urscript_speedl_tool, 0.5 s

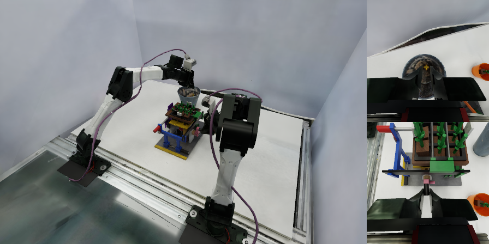R 88 585 658, -77 49 41, 48 1 88, 15. L 44 558 1037, 66 47 58, 68 -6 -73, 23. Camera 692, -1 63 77, 100 1 0

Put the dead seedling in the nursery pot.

speedl(in_tool([0.000, 0.000, 0.000, 0.00, 0.00, 0.00]), a=5) # right
rq_move(255) # right
speedl(in_tool([0.000, 0.000, -0.001, 0.00, 0.00, 0.00]), a=5) # left
rq_move(186) # left
